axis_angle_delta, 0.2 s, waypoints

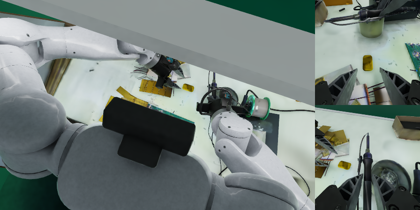R 310 -131 86, 64 17 -74, 26 -97 0, 17. L 342 2 34, 0 -70 -71, -100 0 0, 44. Camera 25 -25 834, 25 9 -96, 34 -94 0

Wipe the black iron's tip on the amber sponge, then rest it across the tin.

right position: 0.7 -0.6 0.4; rotation: -0.40 -0.26 -0.88 3.9; gripper: 0.0
left position: 0.1 0.7 0.8; rotation: -0.69 -0.50 0.51 0.3; gripper: 4.4
